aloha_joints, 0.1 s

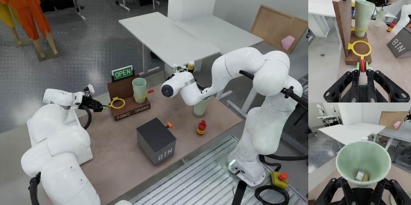R joints 44 0 -18 -132 -75 115 127, 564 -350 171, 52 -71 -48, -80 -60 2, 78. L joints 11 43 -21 -79 -42 104 100, 663 157 96, -23 -81 -55, -96 9 26, 18. Camera -182 337 982, 59 -38 -72, -54 -84 1
[0.197, 0.753, -0.372, -1.379, -0.740, 1.812, 1.753, 0.22, 0.775, 0.000, -0.323, -2.305, -1.305, 2.013, 2.213, 0.93]

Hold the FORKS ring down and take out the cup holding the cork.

[0.197, 0.753, -0.372, -1.379, -0.740, 1.812, 1.753, 0.00, 0.748, 0.023, -0.344, -2.322, -1.314, 2.031, 2.262, 0.45]
